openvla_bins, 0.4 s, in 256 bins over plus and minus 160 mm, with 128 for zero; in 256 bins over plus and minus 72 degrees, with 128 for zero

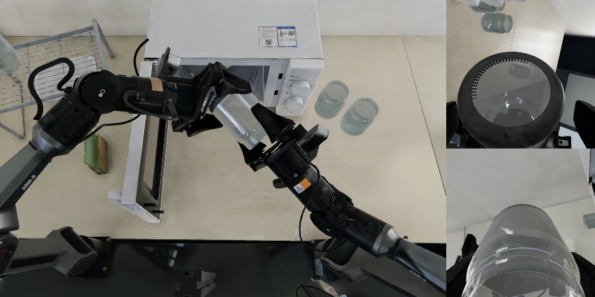R 48 -48 565, -67 -74 5, -37 39 84, 75. L 11 -78 555, 86 3 52, 46 -48 -75, 99. Camera 866, -2 -38 -93

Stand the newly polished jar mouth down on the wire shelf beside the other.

128 128 128 128 128 128 87 136 128 133 128 128 128 255
